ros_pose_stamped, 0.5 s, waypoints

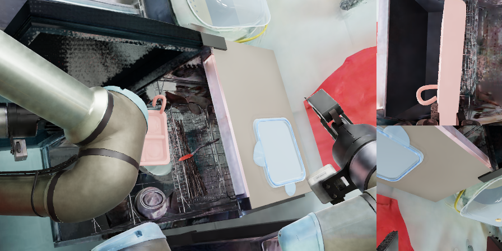R 375 -236 940, 83 -1 -55, 3 100 2, 88. L 359 -13 458, 63 -72 30, 19 -22 -96, 17. Camera -143 136 1222, 64 -35 -68, 36 -65 67
right_pose: {position: {x: 0.3753, y: -0.2358, z: 0.9398}, orientation: {x: 0.016, y: 0.880, z: 0.003, w: 0.474}}
right_gripper: {position: 0.0876}
left_pose: {position: {x: 0.3587, y: -0.0130, z: 0.4585}, orientation: {x: -0.211, y: 0.555, z: -0.753, w: 0.284}}
left_gripper: {position: 0.0171}

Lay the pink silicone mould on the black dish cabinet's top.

left_pose: {position: {x: 0.3657, y: -0.0172, z: 0.6693}, orientation: {x: -0.208, y: 0.541, z: -0.759, w: 0.297}}
left_gripper: {position: 0.0000}
